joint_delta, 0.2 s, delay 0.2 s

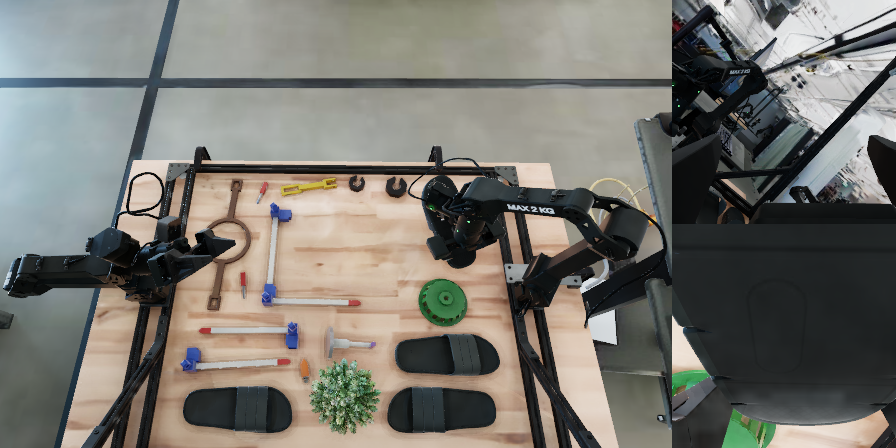R joints -33 85 46 -59 -3 36, 99 -296 56, -12 -8 -99, 34 -94 3, 69. L joints 1 3 5 17 2 -49, 0 234 304, -1 -94 34, -66 27 70, 80. Camera -294 14 1054, 43 0 -90, 1 -100 0

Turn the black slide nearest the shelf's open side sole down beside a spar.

R495469481638419347460 L604778618645664729500
